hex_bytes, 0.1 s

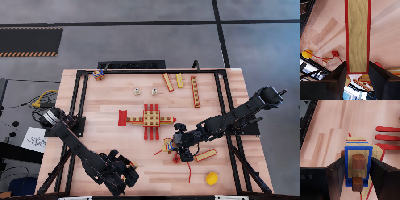R 114 887 159, -60 79 -14, -12 8 99, 31. L -83 882 71, 54 82 18, -68 30 67, 31. Camera 1024, 0 91 42, 100 0 0

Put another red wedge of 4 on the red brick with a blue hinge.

80E8058077E3808863FFF7C67E08078097CA7AEFFF
